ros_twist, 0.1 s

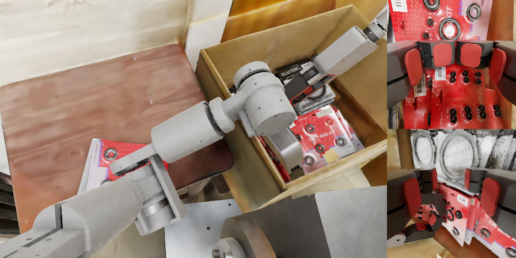R 408 -118 -87, -22 51 -83, 31 -77 -55, 69. L 250 -117 -144, -13 -48 -87, -94 -23 27, 0. Camera 72 266 622, 36 -14 -92, -11 -99 11

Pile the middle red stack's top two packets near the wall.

right_twist: {linear: {x: -0.074, y: -0.045, z: 0.084}, angular: {x: 0.00, y: -0.01, z: -0.03}}
right_gripper: {position: 0.076}
left_twist: {linear: {x: 0.000, y: 0.000, z: 0.000}, angular: {x: 0.00, y: 0.00, z: 0.00}}
left_gripper: {position: 0.000}
